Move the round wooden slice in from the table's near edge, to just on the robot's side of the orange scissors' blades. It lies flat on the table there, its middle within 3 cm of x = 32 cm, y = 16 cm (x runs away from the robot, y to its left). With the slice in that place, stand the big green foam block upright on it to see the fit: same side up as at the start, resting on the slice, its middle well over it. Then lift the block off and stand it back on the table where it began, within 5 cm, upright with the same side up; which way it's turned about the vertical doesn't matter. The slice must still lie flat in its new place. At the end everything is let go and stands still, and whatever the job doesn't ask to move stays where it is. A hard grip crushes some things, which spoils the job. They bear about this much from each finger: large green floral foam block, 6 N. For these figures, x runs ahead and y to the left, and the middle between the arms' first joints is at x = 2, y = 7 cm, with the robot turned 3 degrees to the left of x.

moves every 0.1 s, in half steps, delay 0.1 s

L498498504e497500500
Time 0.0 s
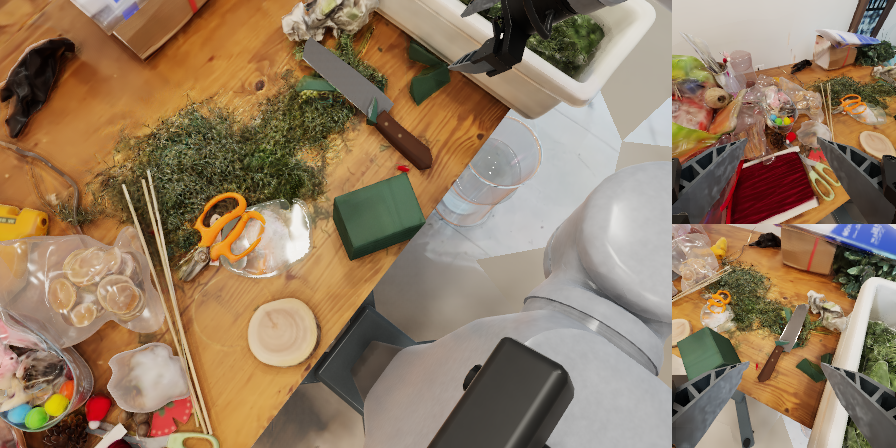C576 R541630348447583516527499596082e630575282 L417629190460560570587501549083e515586121

L492496513501500502500e490498497
L487490529505502504500e479498495
L482486547508504504500e465496493
L477484561511504505500e453496492
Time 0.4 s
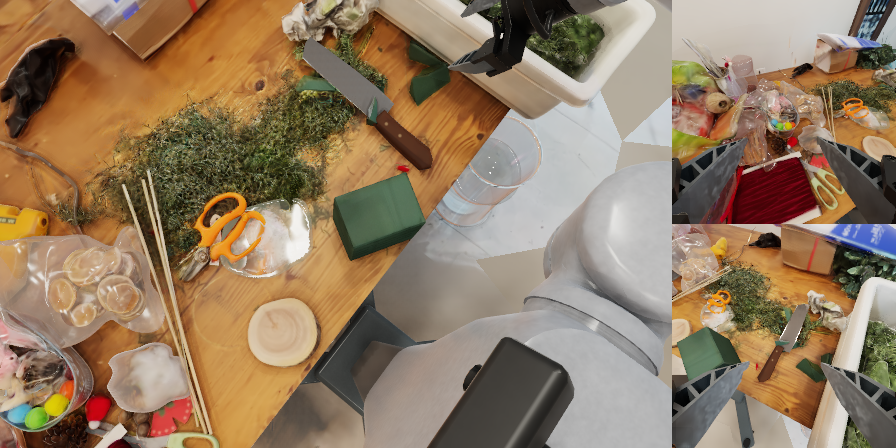C576 R541630348447583516527499596082e630575282 L414627194459557571587502549083e512586121

L474482576514506505500e443494492
L475482588515506504500e432494495
L476482596516504501500e424494498
L480482606519502499500e418494503
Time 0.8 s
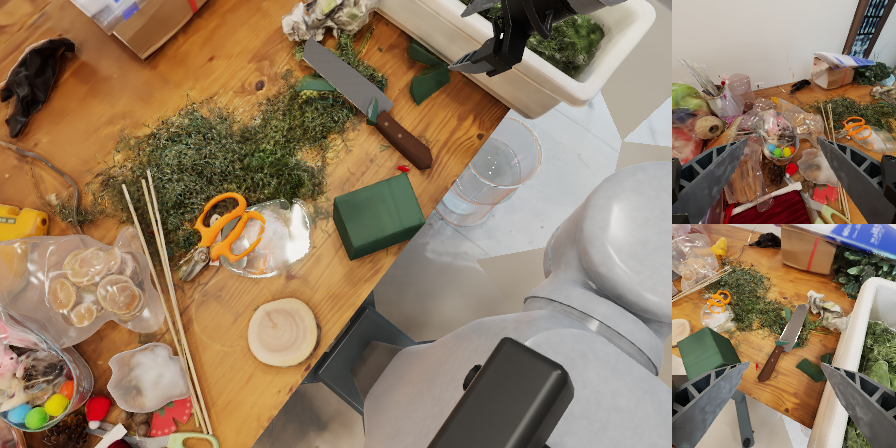C576 R541630348447583516527499596082e630575282 L408623209458548577588500548083e501585120

L483484613519502496500e411496507
L491492617519502491500e403498513
L499498622518500487500e399498521
L509508622514498482500e398500530
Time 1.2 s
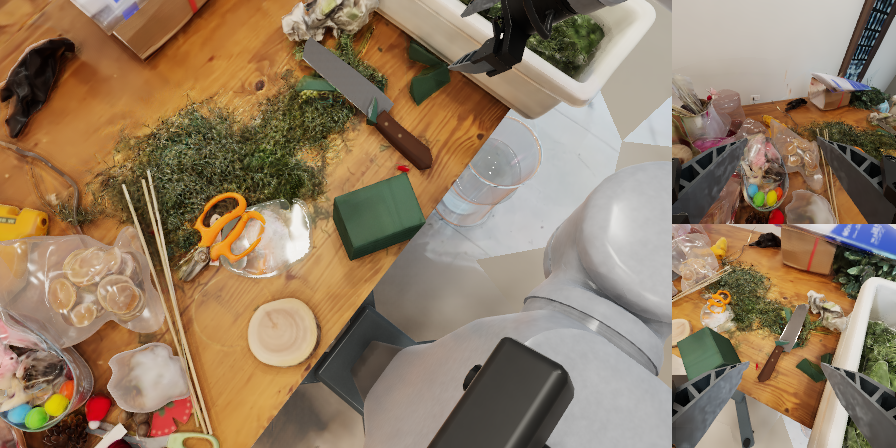C576 R541630348447583516527499596082e630575282 L403619231457538582586490549083e483584122

L521520621511496477500e397502538
L531532618507496473500e398504547
L547548612502496469500e401508557
L560560603497494468500e404510565
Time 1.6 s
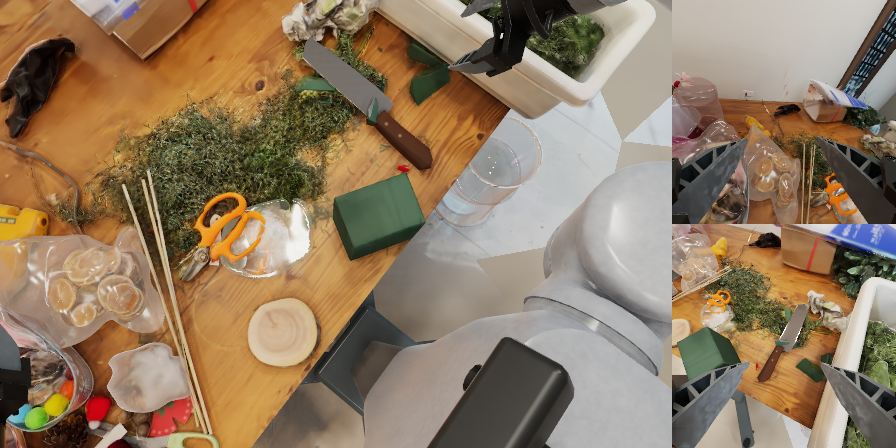C576 R541630348447583516527499596082e630575282 L405624253459539582580472554083e463585130

L575574594490496465500e410512573
L591582582483496463500e415516581
L605590567476498463500e422516586
L622594550473500466500e433518591
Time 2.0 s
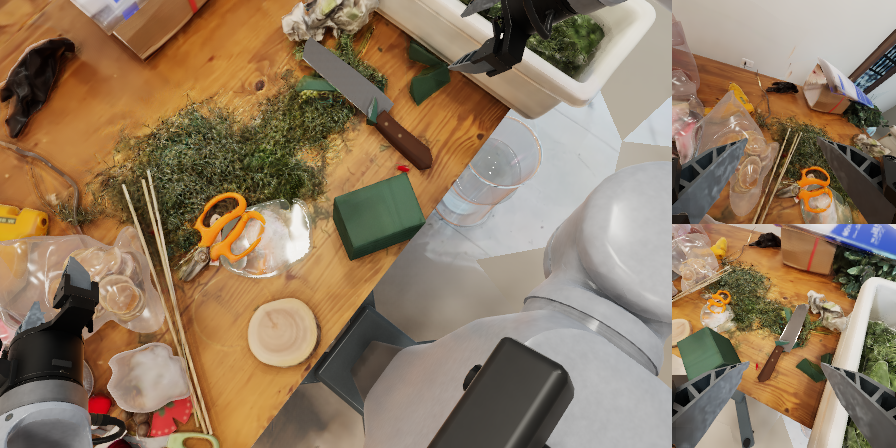C576 R541630348447583516527499596082e630575282 L419639270465557575566458562083e446587144

L630592529467502467500e441520592
L639590508460506469500e451522592
L639582491458506473500e459522594
L637572475458508476500e468522592
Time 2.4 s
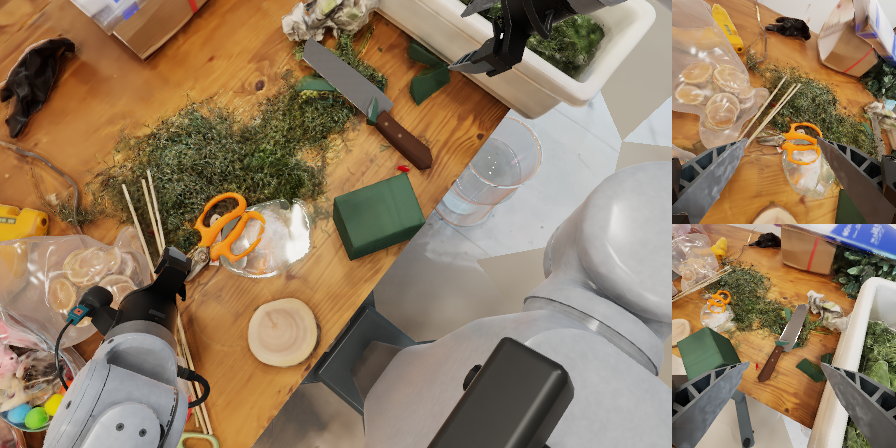C576 R541630348447583516527499596082e630575282 L444658273480580556556462574083e435591162

L631560459456512480500e476520586
L620548448457514484500e483520582
L609536443460514489500e489518577
L594528439464514491500e493516569
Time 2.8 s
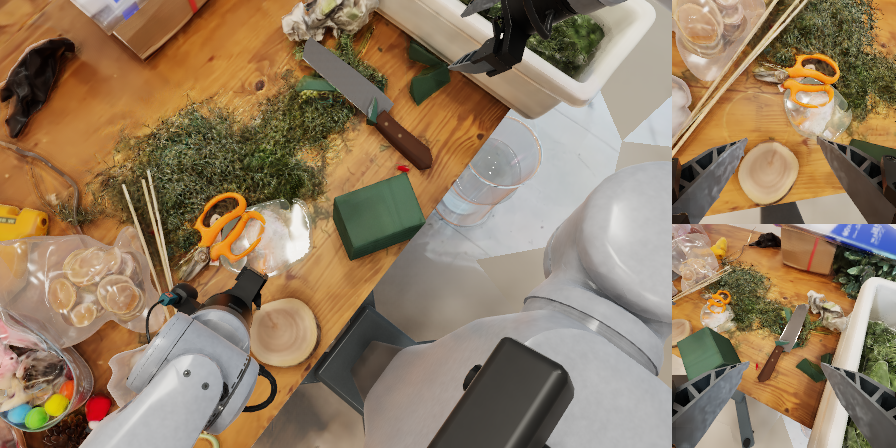C576 R541630348447583516527499596082e630575282 L468670263494596528557480580083e430595179

L580518440467516492500e498514558
L562510445469514495500e499514550
L548506458478510496500e502512543
L535502470486508498500e502508530
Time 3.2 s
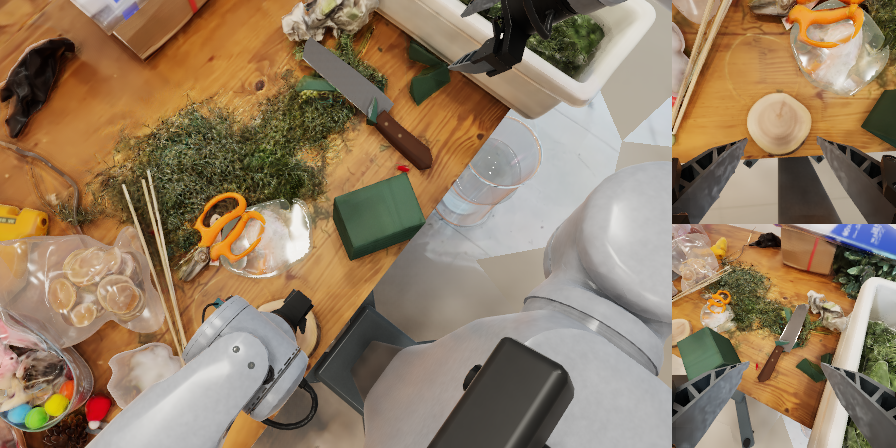C576 R541630348447583516527499596082e630575282 L482673251499600506563496577083e429597190

L520502480490506500500e501506519
L511500492e500504510
L504500499
hold
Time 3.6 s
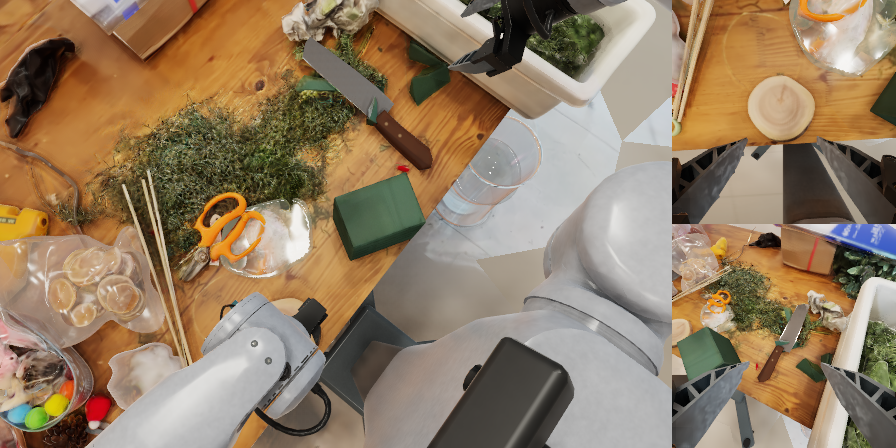C576 R541630348447583516527499596082e630575282 L486674248500600500566500575083e429599194

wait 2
L506510495
L510522493
L515528489e499486516
Re496474498 L515528489e496476522
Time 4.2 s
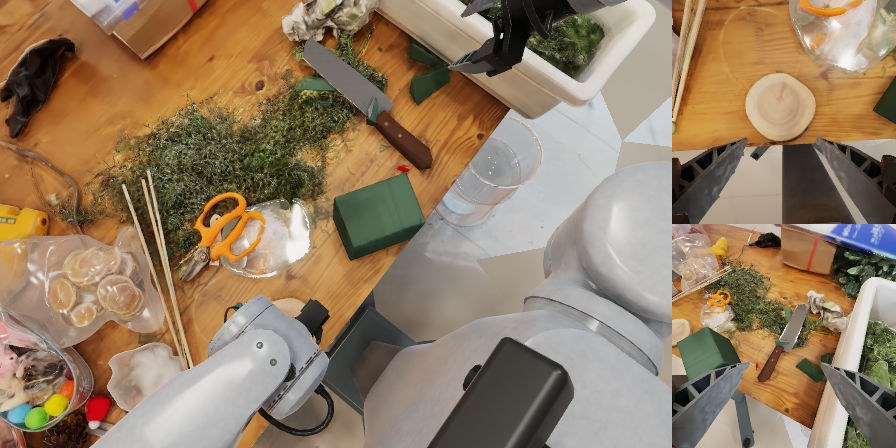C576 R541630348447583516527499596082e630575282 L487676247500600500565500576083e430599195

Re496470498 L507524490
R506504501 L509526491
L511526492
L513526491e501488522
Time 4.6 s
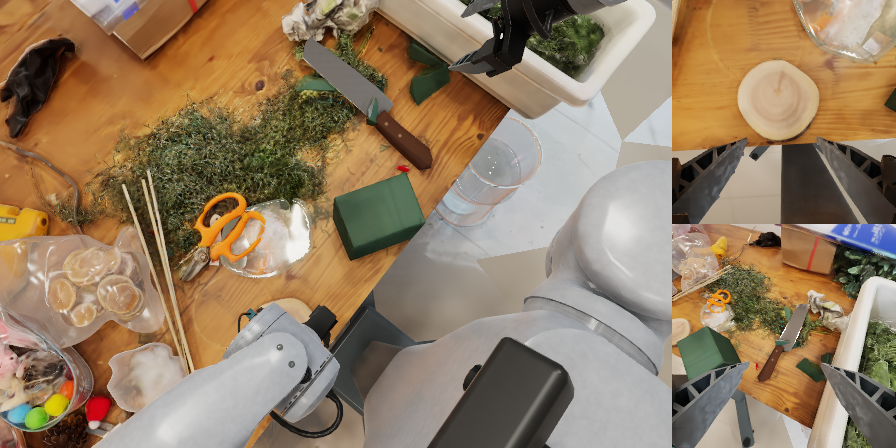C576 R542630348447583516527499596082e629572281 L490681246500600500566500575083e430598198

Re496474498 L510526493e500484524
Re495470496 L501526494
R504502499 L499528498
L500528497
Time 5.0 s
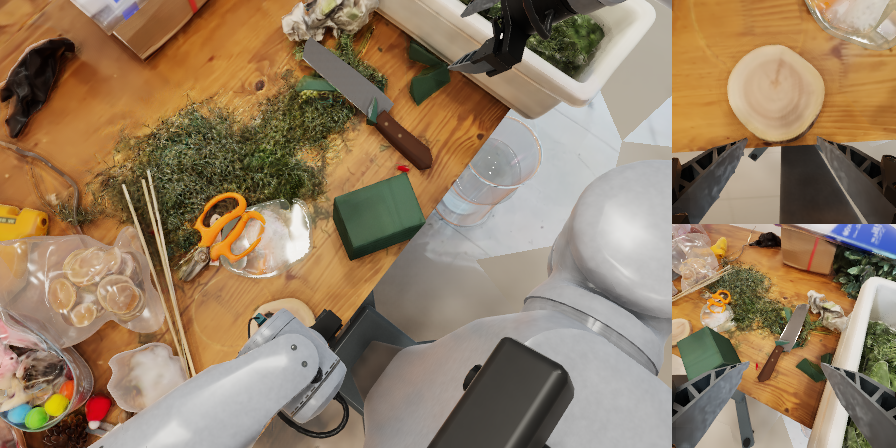C576 R542630348447583516527499596082e629569281 L491686245500600500566500575083e430597201

R497506490494494499500 L496522501e501492512
R496512478490486500500 L491518504e500488510
R497516475489484498500 L481510509
R497518475488484497500e488476521 L481504509
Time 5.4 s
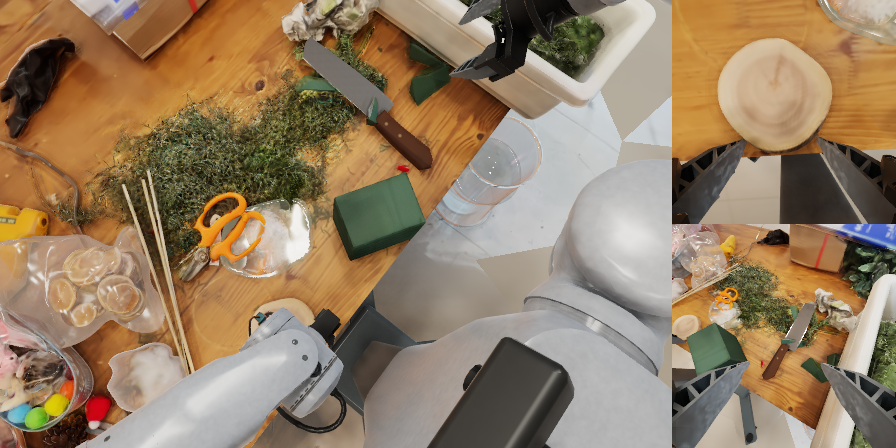C576 R542631345446584509521504598082e628568283 L490691245500600500566500575083e430597203

R497518475488482497500e488478524 L477500509
R498520474488482497500 L471500511
R497518475489484498500 L468500513
R496518474487484499500 L467498512
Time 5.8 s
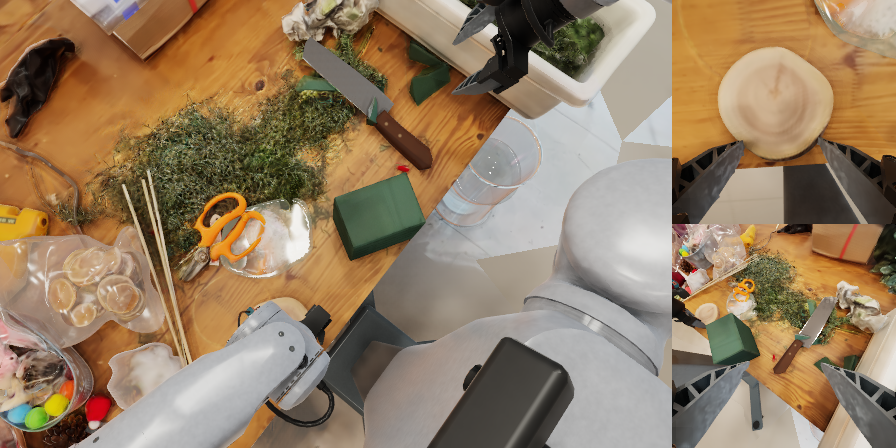C576 R541634340448585495510512599082e626565287 L487691247500600499566500575083e430596201

R496518474486484498500 L467498512
R497518475488482497500 L467498512
R496518474489482498500 L467500512
R494518475487484499500 L467500512
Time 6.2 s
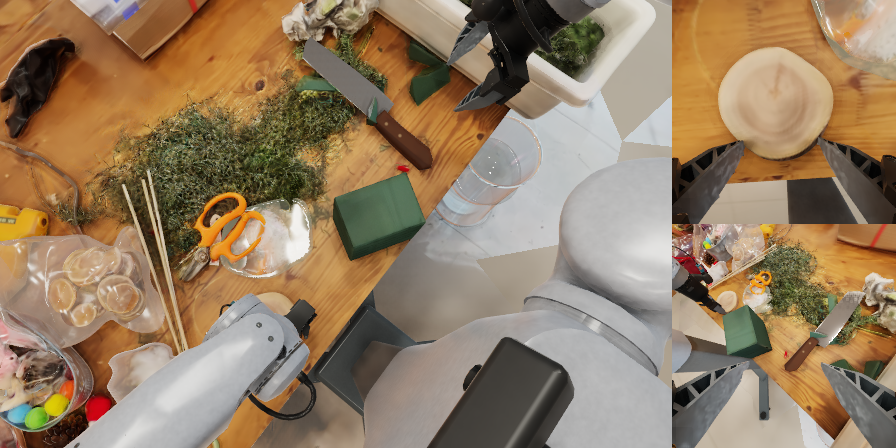C576 R541638335451585482499520598082e625565292 L481691249500600499566500575083e429594199

R496518474486484498500 L467500512
R496518474488482497500 L468498511
R495516476490486500500 L468498511
R496514481493490500500 L467498512
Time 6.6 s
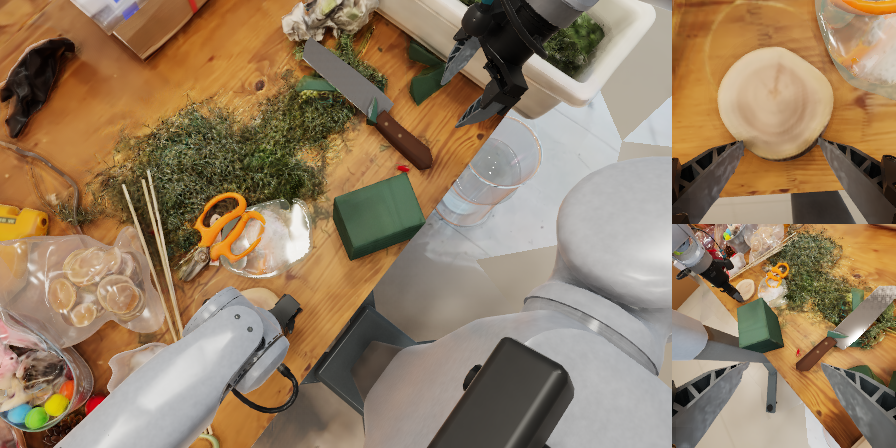C576 R541641330455584470488528595082e623565297 L475691251500600499566500575083e429592197

R498510484494492499500 L468498511
R498508487494494499500 L471498511
R497506490496496501500 L477500509e499506486
R497506492 L479500508e499508486
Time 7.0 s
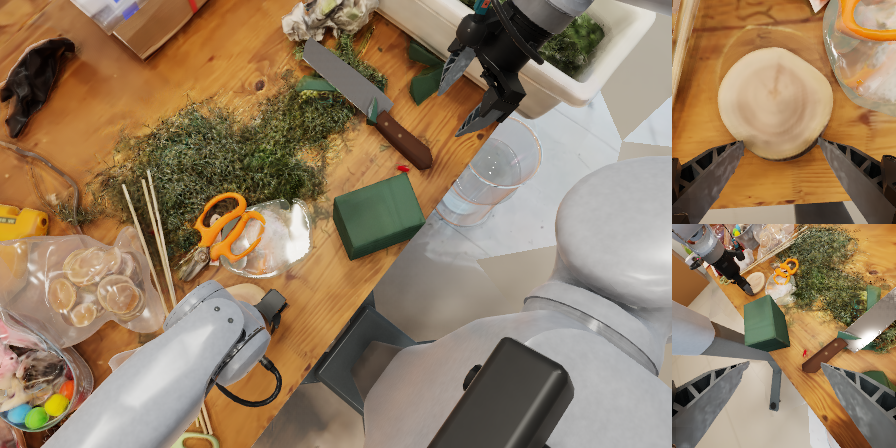C576 R541643327457583464484532593082e622566299 L470691253500600499566500575083e429591196

R499506491497496500500 L494496499
R499506491 L504490495
R498504494 L506492495
R496502495 L502488499
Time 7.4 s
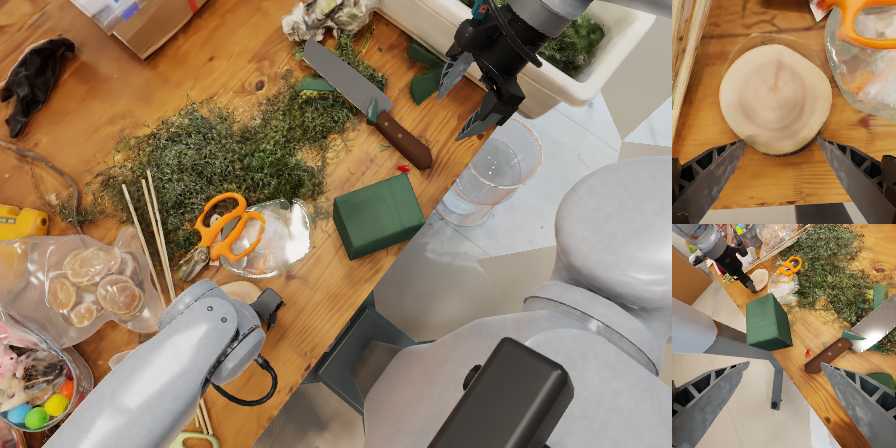C576 R541643326458583463483533593082e621566300 L469690253500600499566500575083e429592194

R498504494498496501500 L499484498
R498504494 L498482501
R498504494 L500486500
R498502494 L500486500
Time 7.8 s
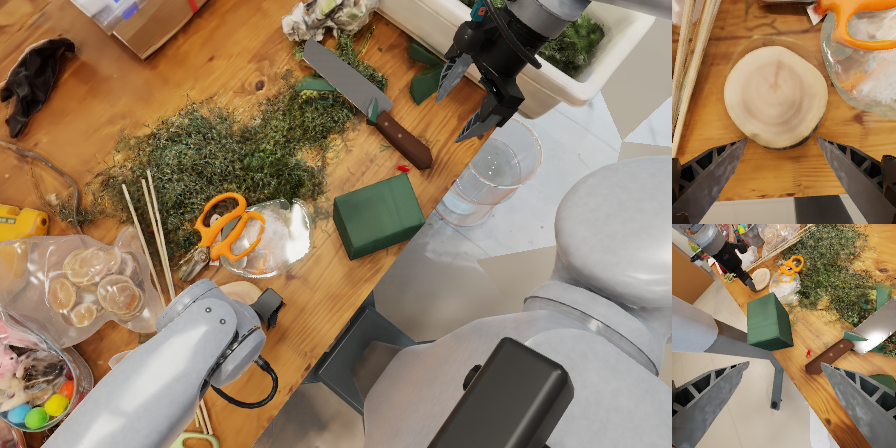C576 R540644325458582462482533592082e621566300 L470688252500600499566500575083e428591194

R498502494 L499488498
R499502496498498501500 L498488501
R499502496 L498490501
R498502497 L498490501
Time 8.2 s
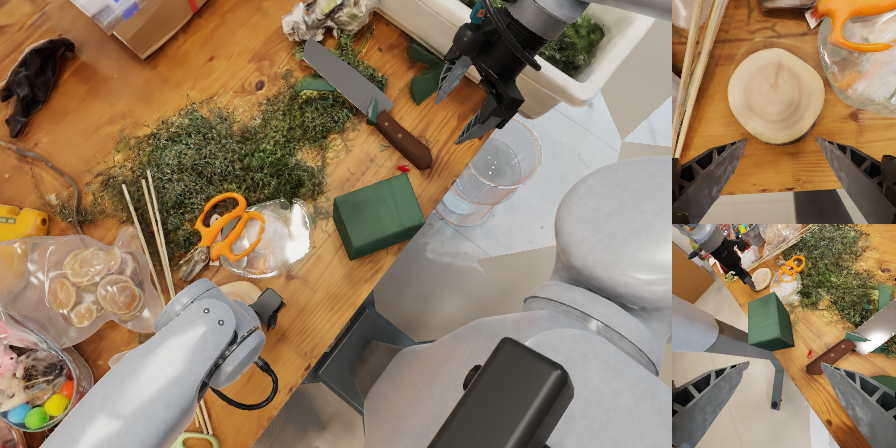C576 R540644325458582461481534592082e621566300 L470686252500600499566500575083e428590193

R498504497 L497492500
R498502497 L499492498
R499500496497498500500 L499492498
R499500496 L500492500
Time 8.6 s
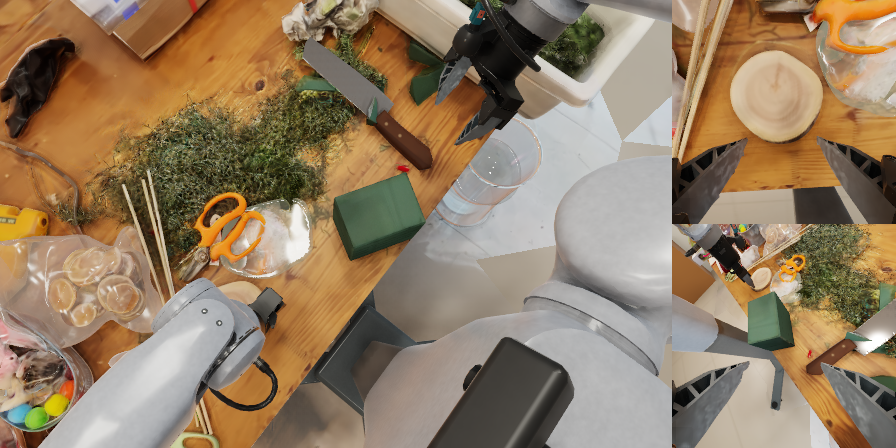C576 R540644325458582461481534592082e621566300 L470684252500600499566500575083e428589193

R498502497 L498492501
L498492501
L497492500e500504490
L499492498e500504490
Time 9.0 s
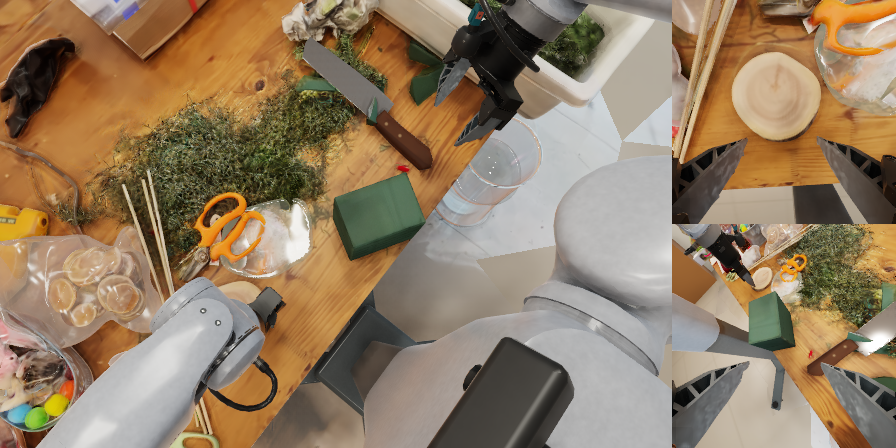C576 R540645324458582461481534592082e621566301 L470683252500600499566500575083e428589193

R499502496 L502494499
R499502496 L502494499
L499494498
L499496498
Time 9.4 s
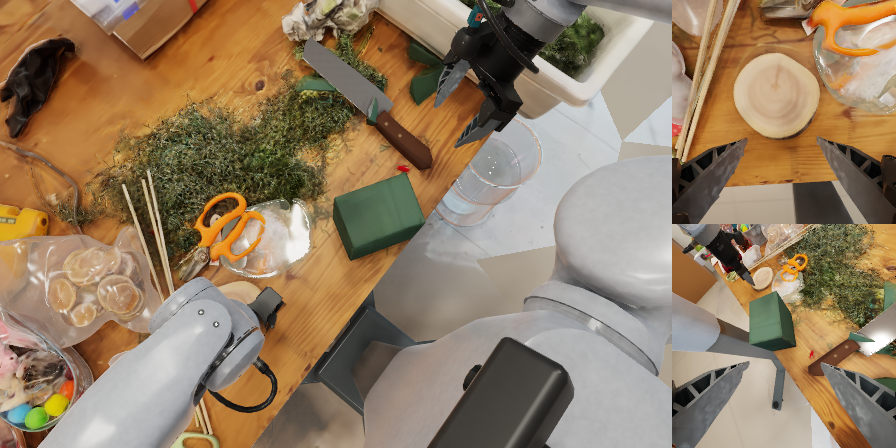C576 R540645324459582460480535592082e621566301 L470682252500600499566500575083e428589192

L497496500
L500498500
hold
R499502496500498500500 L503490508504516499500
R499504491497496500500 L508482514510530497500
R500506490 L509478519513534498494
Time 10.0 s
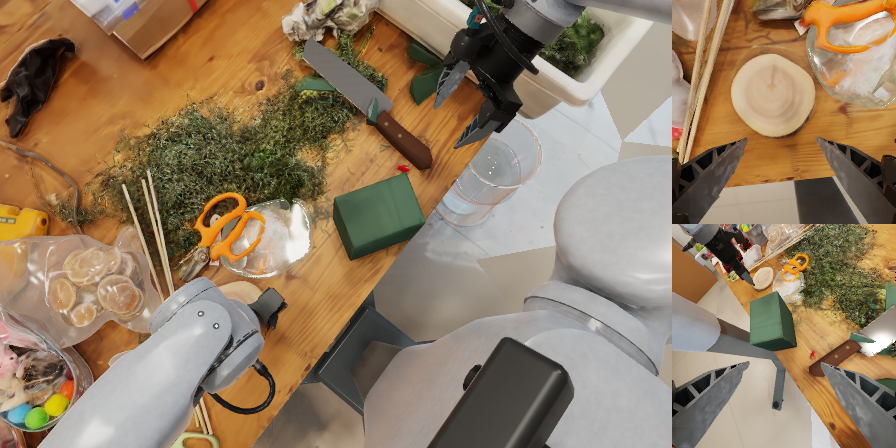C576 R540645323459581459480535591082e621566301 L471681253501600501572498570083e428589191

R500508490 L509478516512534499494
R499506491500498500495 L510478517512536499493
R500506490500498500495 L510478517512536499500
R501506492499498498495 L509478516512534499495
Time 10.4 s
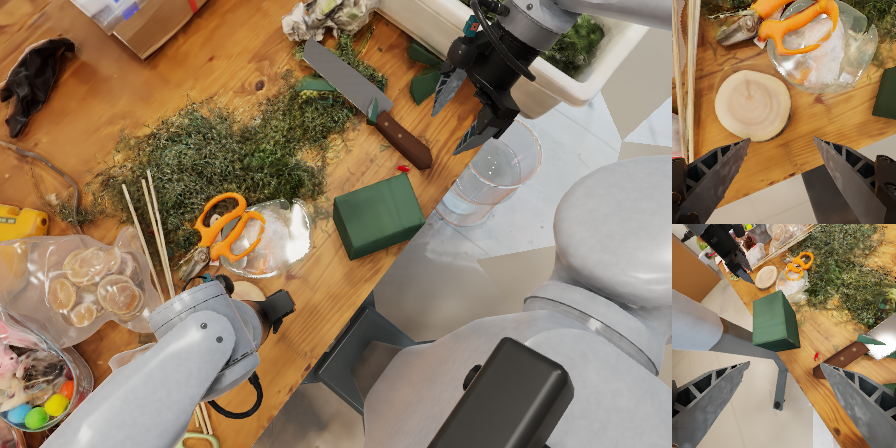C576 R539646321459581458478536591079e621566301 L473676256504599509587492548075e428586190

R500506490 L509478516512534499500
R499506491 L509480516512534499495
R500506490499498498500 L509480516512534499500
R500506490497496500500 L510480517510534497495
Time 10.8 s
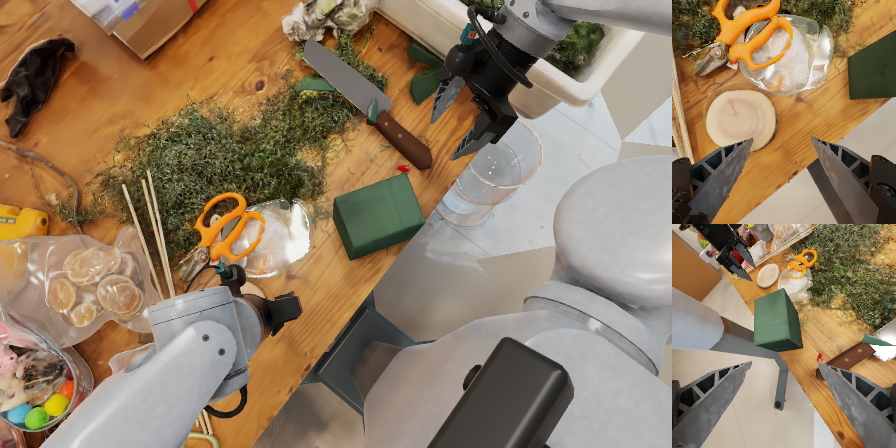C576 R539647319460581457477537590076e620566302 L476672260508598516596488524069e428585188

R500506490 L509480519510534497500
R500506490500498500494 L507480520512534499500
R500506490500498500494 L509482519512532499500
R500506490499498498495 L513484518510532497495
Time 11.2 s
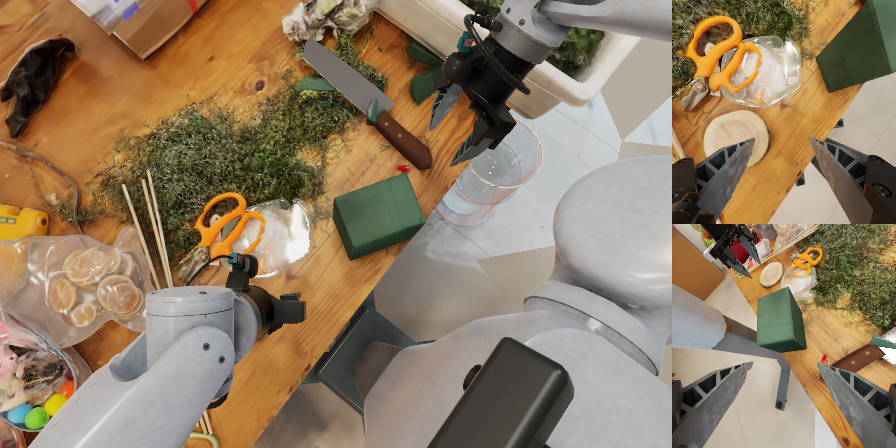C576 R539648317461580455476538589073e620567302 L478668263515597521599486497065e428584187

R500508493 L512486521510530497495e500480510
R499508491499498498500 L512486521510528497495e500470517
R500506490 L510486520508530501500
R500506490500498500495 L510488520507530500500
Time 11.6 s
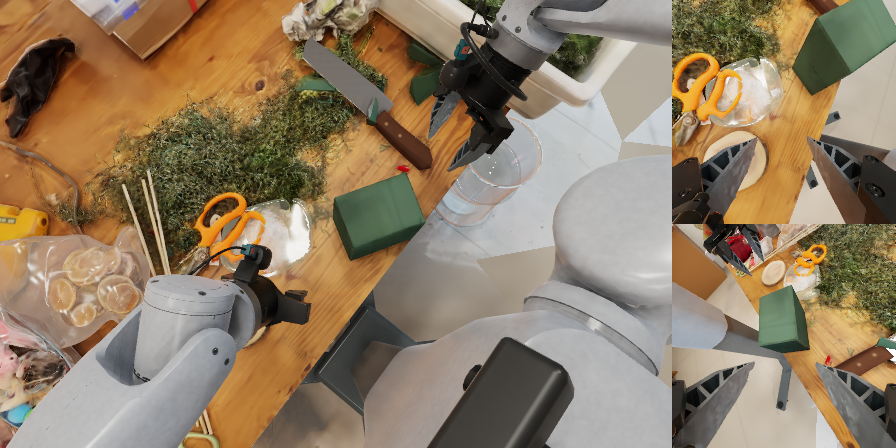C576 R539650315462580454475539589070e620567303 L482665267522595524595485474059e428582189

R500506490499498498495 L514488522509528499500
R501506492 L515492521509526499500e504464529
R500508490497498500500 L516492523507526500500e505448538
R500508490 L506494523507524503500
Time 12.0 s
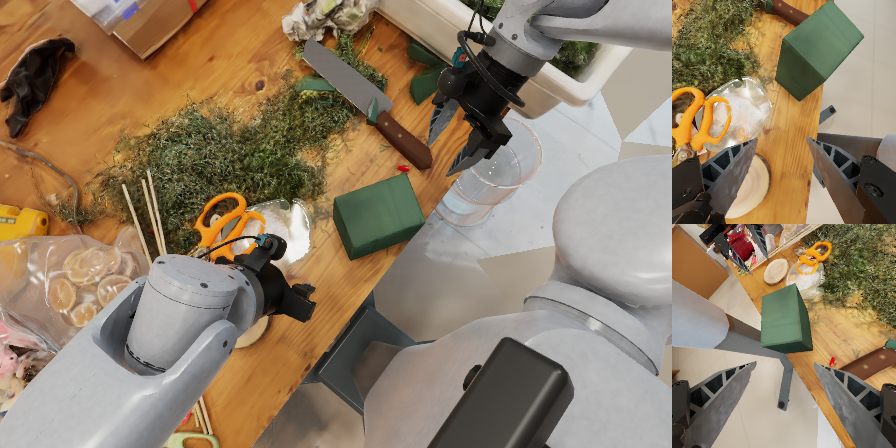C576 R538651313463580453474540588065e620567303 L485663272529593525587485454059e428579193

R499506491500496500500 L511494522507524500500
R499506491500496500494 L514496522507524500495e509464536
R499506491500498500494 L513496525507522500495e512458541
R500506490499498498495 L509496523507524503500
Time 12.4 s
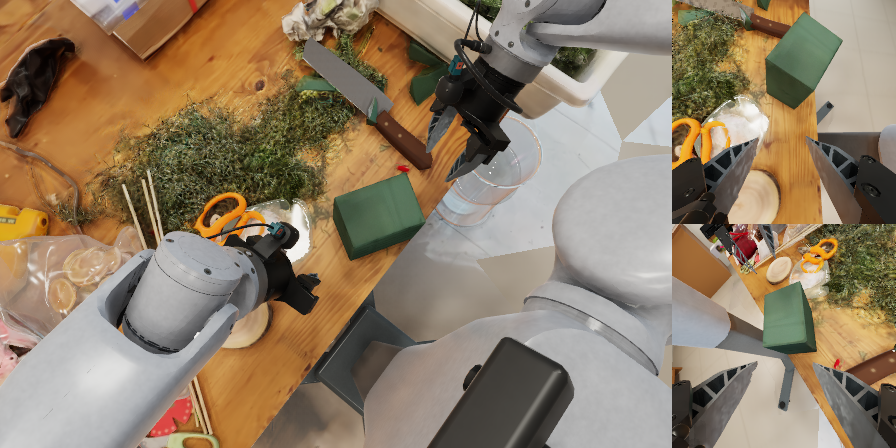C576 R538652311463579451472541587062e619567304 L489661277534591525578488438055e430573199

R500506490 L511496522507524503500
R500506490497498500500 L514496522506522501500
R500506490 L514496522507522500500
R498504494 L508498514504514499500
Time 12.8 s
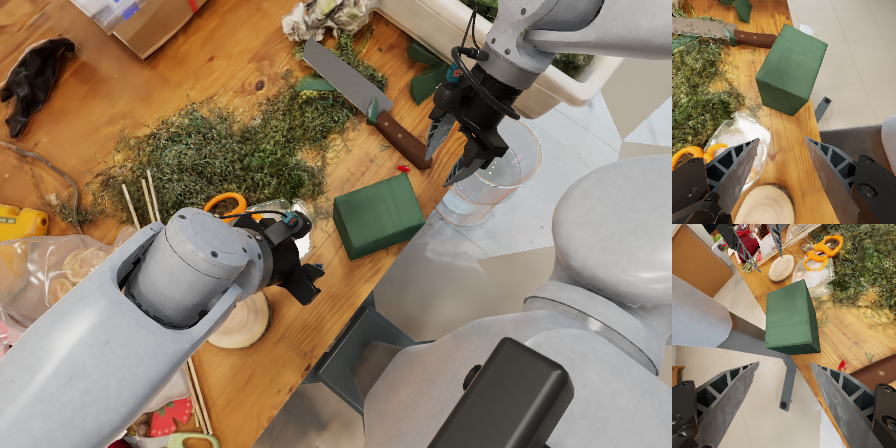C576 R538653309464579450472542586059e619567304 L492660281538590523566491426054e432569206

R498504494 L507500513503512500500
R500504493500498500500 L508498514506514501500
R500504493 L508498514504514499500
R499504496500498500494 L507498513503514500500
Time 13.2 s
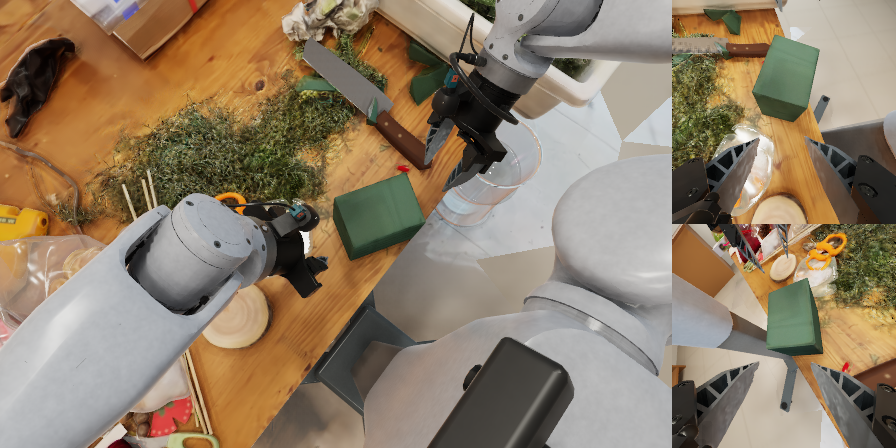C576 R538654308464579449471542586059e619568304 L494660284541589522558493419054e433569209

R499504496500498500494 L506498515503512500500
R501504494 L508498514503512500500
R501504494 L505498511503510500500
R500502497499498498500 L506498508503510500500
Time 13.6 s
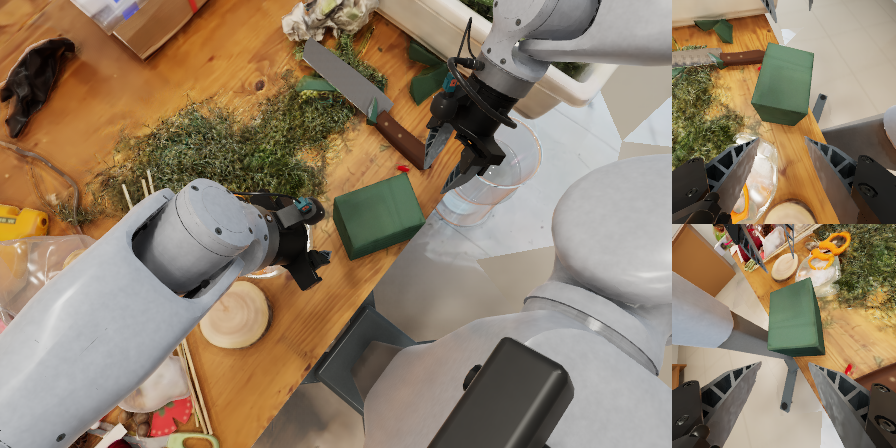C576 R537654307465578449470543585054e619568305 L495659286543588520551495414054e434568212

R502502499 L504498509504510499500
R500504500 L504498509503508500500
R502504499 L503500508503506500500
L506500508503508500500
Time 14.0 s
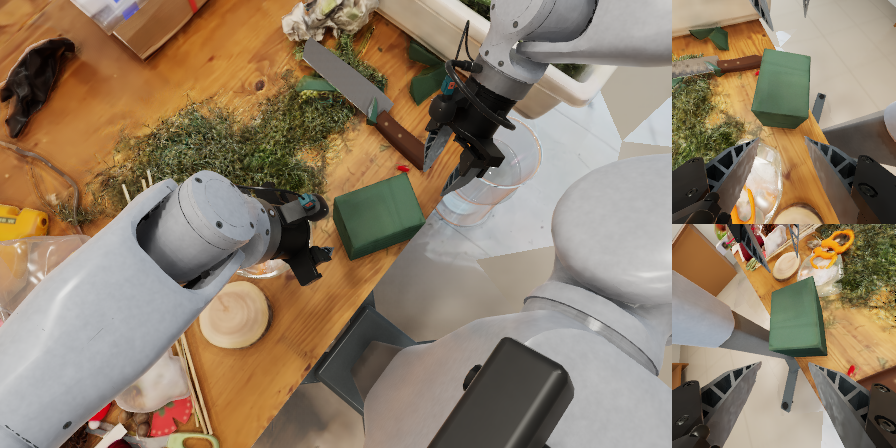C576 R537655306465578448470543585054e619568305 L496659288544587520546497411054e435568214

R500502497 L503498508503506500500e507490513
L502498506
L500500503501504502495
R502502499 L502500503500506500495
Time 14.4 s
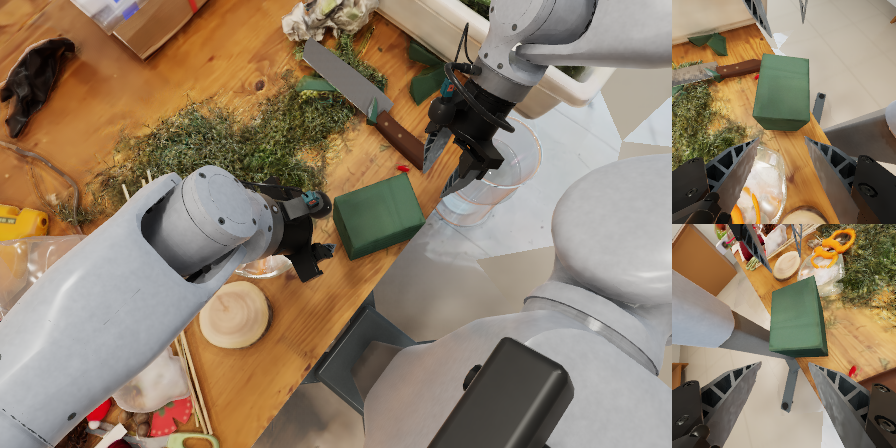C576 R537655305466578448470543585054e619568305 L497659289545587519543498410053e435567216

L501500504
L500500507501504502500
R502502499500498500500 L502500506503506500500
L504500505
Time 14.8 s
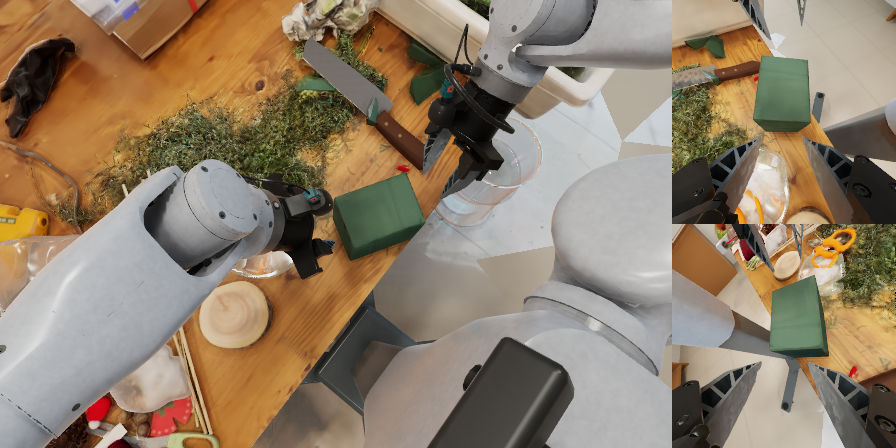C576 R537655305466578448469543585054e619568305 L498658290546587518540498408050e436566217

R499502498 L501500504501504502500
R498502497 L504500505501506502500
L504498505
R499500496 L504498505502504499500
